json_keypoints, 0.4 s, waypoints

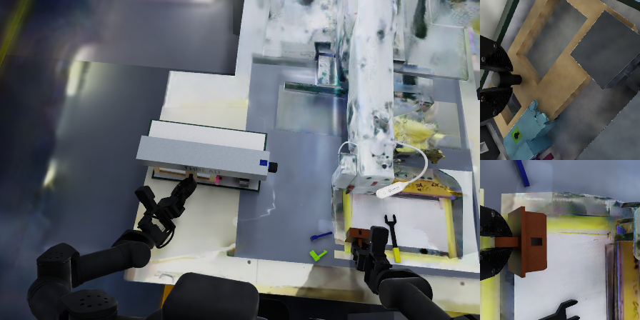R 340 -443 35, 51 0 -86, -1 -100 -1, 12. L 500 164 72, 85 -34 -39, -3 -78 63, 20. Camera 62 -41 1441, 37 2 -93, 9 -100 1
{"right": {"points": [279.2, -443.3, 138.8, 340.3, -427.1, 35.5, 339.9, -459.3, 35.3]}, "left": {"points": [397.9, 205.0, 119.1, 499.7, 148.0, 84.7, 500.8, 179.2, 59.6]}}

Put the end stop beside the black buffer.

{"right": {"points": [325.4, -369.2, 239.1, 381.4, -332.5, 139.0, 389.1, -351.0, 138.5]}, "left": {"points": [397.9, 204.8, 119.1, 500.0, 155.7, 78.4, 500.5, 171.3, 65.9]}}
